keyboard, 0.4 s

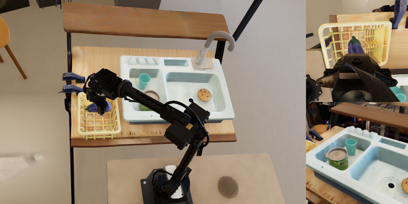R -4 791 442, 2 100 3, -8 -3 100, 34. Camera 881, 17 85 51, 98 -19 0

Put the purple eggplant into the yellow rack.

> f60 s1 l1 x18
